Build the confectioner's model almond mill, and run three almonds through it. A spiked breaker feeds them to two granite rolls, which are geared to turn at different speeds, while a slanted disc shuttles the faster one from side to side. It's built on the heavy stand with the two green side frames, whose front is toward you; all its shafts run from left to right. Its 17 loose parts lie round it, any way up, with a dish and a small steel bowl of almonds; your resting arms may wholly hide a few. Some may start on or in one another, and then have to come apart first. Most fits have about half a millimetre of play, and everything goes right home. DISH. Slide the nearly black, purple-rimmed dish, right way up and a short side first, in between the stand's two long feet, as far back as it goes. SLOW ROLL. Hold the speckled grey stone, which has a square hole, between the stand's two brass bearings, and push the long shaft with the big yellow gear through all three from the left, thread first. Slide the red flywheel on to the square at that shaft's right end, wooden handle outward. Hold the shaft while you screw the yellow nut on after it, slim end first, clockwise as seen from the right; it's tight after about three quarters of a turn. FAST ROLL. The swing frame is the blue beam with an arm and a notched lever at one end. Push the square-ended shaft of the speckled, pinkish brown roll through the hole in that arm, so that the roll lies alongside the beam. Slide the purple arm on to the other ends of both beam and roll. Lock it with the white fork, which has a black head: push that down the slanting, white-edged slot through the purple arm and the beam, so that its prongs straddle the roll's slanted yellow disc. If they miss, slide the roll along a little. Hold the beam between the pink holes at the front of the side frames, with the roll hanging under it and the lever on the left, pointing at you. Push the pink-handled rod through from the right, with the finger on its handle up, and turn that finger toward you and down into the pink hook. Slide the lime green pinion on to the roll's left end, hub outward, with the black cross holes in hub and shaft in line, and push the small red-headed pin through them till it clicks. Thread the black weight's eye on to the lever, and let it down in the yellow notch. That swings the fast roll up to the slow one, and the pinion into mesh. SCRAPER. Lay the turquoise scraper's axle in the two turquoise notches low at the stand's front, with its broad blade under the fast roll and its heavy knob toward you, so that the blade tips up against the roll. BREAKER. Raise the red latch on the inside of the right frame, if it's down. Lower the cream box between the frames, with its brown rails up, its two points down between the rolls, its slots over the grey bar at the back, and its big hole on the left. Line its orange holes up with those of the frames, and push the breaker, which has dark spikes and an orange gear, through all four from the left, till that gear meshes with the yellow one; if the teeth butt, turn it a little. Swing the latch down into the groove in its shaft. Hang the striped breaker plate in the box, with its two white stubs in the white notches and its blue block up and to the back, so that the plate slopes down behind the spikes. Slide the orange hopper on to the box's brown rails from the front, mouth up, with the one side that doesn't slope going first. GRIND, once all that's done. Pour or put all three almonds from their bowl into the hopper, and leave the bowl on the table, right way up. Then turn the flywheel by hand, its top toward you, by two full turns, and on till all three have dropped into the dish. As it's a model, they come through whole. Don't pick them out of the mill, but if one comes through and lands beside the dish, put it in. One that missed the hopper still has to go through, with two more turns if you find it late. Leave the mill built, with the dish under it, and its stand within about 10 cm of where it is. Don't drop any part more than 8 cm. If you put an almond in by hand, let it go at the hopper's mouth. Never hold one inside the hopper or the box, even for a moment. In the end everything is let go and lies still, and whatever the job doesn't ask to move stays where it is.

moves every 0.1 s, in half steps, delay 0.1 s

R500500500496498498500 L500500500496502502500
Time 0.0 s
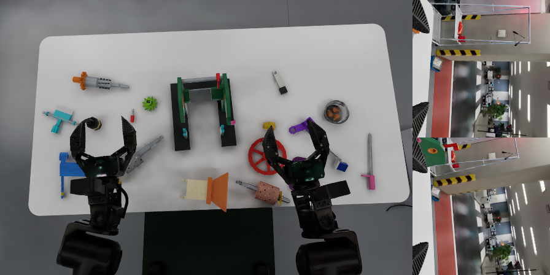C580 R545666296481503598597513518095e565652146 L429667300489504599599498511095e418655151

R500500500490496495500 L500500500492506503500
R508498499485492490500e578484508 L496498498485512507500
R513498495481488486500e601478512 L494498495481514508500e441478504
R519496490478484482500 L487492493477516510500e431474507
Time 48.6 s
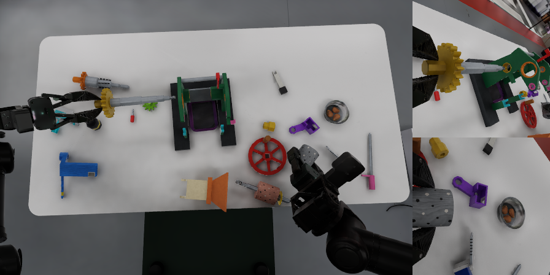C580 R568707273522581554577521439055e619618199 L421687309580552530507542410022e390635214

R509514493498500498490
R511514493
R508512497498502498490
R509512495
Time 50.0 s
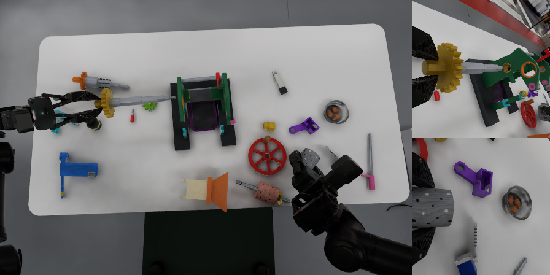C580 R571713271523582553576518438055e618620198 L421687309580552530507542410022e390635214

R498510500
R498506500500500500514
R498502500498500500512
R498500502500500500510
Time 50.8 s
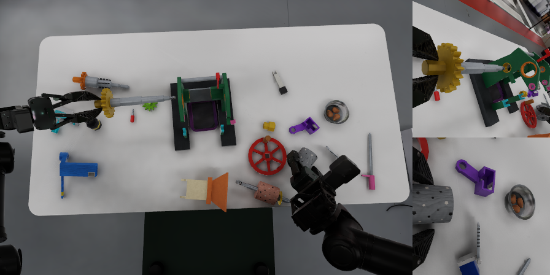C580 R571714271524582553576518438066e618620199 L421687309580552530507542410022e390635214

hold
R498500500496498504500
R498500500491498507500
R502494502487498511500
R500494504483496514500
R501492506480496518500
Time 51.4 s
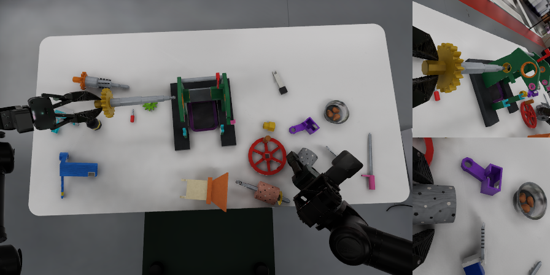C580 R570716270515589543576517437066e620616199 L421687309580552530507542410022e390635214

R501492506478494520500
R503490506476494520500
R507490509476496520500
R507492513478496520500
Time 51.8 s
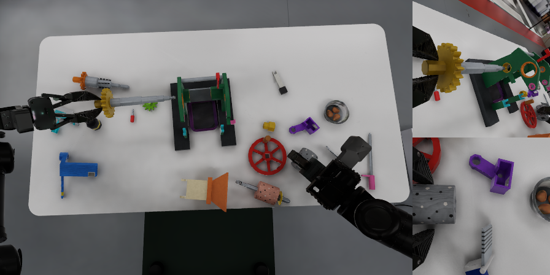C580 R568716268498597524576517437066e622609200 L421687309580552530507542410022e390635214

R507494511478496520500
R507494509476496520500
R505496509476496520500
R505496509480498516500
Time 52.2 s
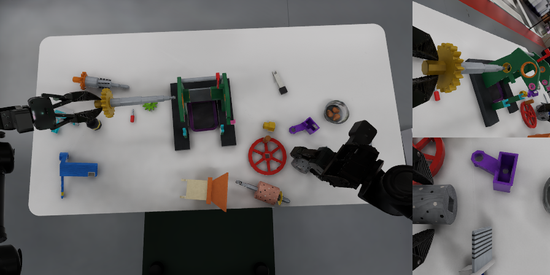C580 R568715267482598505576517437066e621608203 L421687309580552530507542410022e390635214

R505498509483498514500
R501500506487498511500
R503500506491500507500
R502498502494500503476
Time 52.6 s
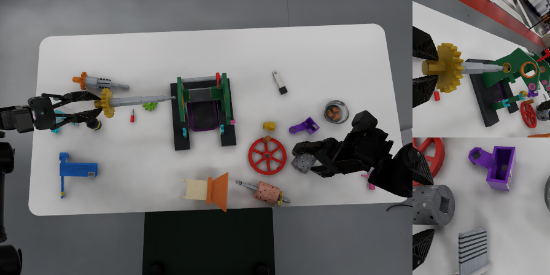C580 R568715268473596494575517436066e619610207 L421687309580552530507542410022e390635214

R502500504498500500476
R498500502500500500482
R500500500500500500489
R500500500500500500489
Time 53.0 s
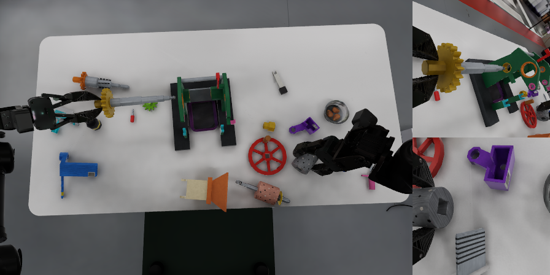C580 R568714268473596493575516436055e619609208 L421687309580552530507542410022e390635214

R500500500500500500489
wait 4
R500478500
R498456500
R497426506506500503490
R495410508510502505490
R489396511518506506490
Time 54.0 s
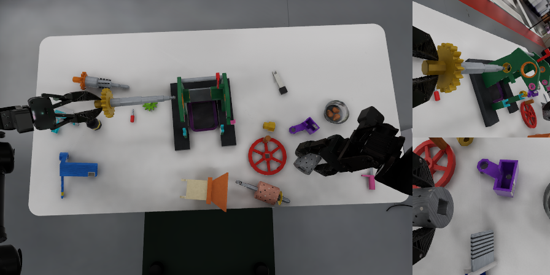C580 R567700268471596498574521436055e623602203 L421687309580552530507542410022e390635214

R479388514523508508490
R464388515525508511490
R456392518525508509490
R444398521525510509490
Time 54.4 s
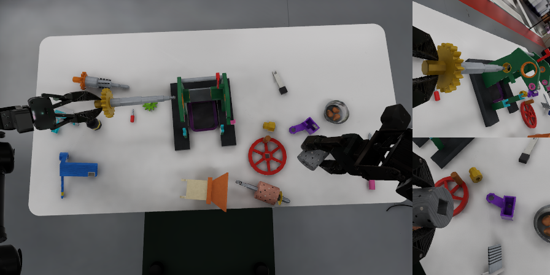C580 R561680272466593514568535435055e626593195 L421687309580552530507542410022e390635214

R435402526527510511490
R425414527525512513490
R417422530525514513490
R421444524521510512490
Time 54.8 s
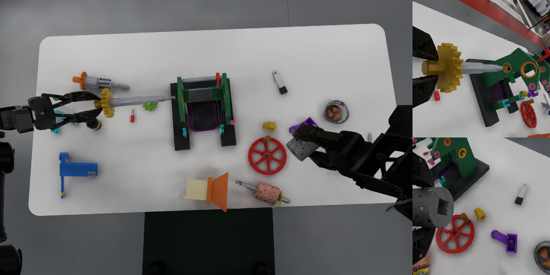C580 R545661279460584536556554437055e627589193 L421687309580552530507542410022e390635214

R426460521517508512490
R434468522515510510490
R453478511509504507490
R451486511509504509490
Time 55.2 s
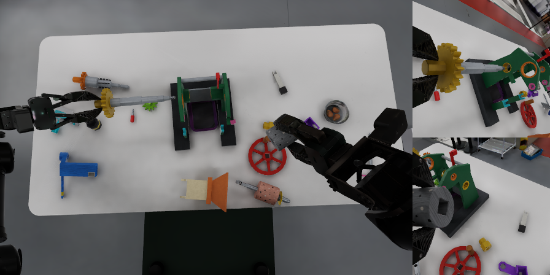C580 R534656282458579545550562439055e625594198 L421687309580552530507542410022e390635214

R443486525513512511490
R426492519513510513490e473584548
R447498507507506509490e479568530
R449508507503508512490
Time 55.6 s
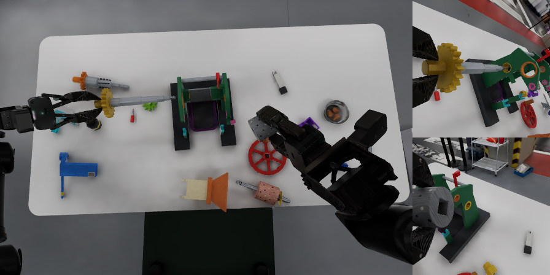C580 R522654288457570557539571442055e620606206 L421687309580552530507542410022e390635214

R442508520509512513490
R426516517509510515490
R449516505503506508490
R455524510505508509490
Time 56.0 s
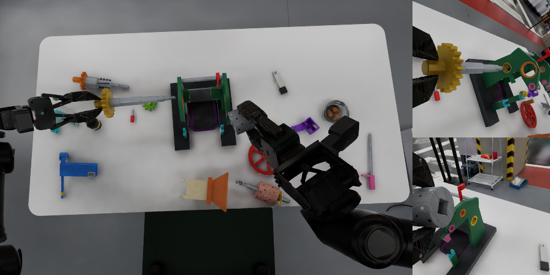C580 R512655292456564563530577444055e613619212 L421687309580552530507542410022e390635214

R447526523511512513490
R434540518508510517490e439582510
R457532508503506510490e458558498
R467542509505508511490
